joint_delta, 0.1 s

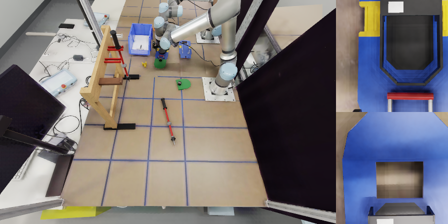R joints 101 -75 114 -130 -91 108, 480 -143 69, -1 0 -100, -99 12 1, 87. L joints -109 -112 -104 -51 77 78, 499 6 81, -3 -24 -97, -99 12 0, 88. Camera 453 1085 914, -2 -47 -88, -100 -1 3

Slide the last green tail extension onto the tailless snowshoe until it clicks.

R500494495508500500501 L500504503493500500500
